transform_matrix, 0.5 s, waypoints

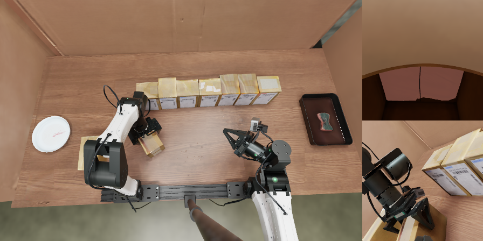R 211 -122 244, 63 77 -9, 51 -49 -71, 0. L 242 195 72, -23 -13 -96, 53 -85 -1, 93. Camera 34 43 908, 32 0 -95, -3 -100 -1
right matrix: 0.591 0.507 0.627 0.211 -0.399 -0.492 0.774 -0.122 0.701 -0.708 -0.088 0.244; gripper: 0.000
left matrix: 0.818 0.525 -0.234 0.242 0.509 -0.851 -0.130 0.195 -0.268 -0.013 -0.963 0.072; gripper: 0.093

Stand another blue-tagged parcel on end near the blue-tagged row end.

right matrix: 0.592 0.506 0.627 0.211 -0.399 -0.491 0.774 -0.122 0.700 -0.709 -0.089 0.244
left matrix: 0.819 0.525 -0.230 0.244 0.509 -0.851 -0.130 0.195 -0.264 -0.010 -0.964 0.074; gripper: 0.091
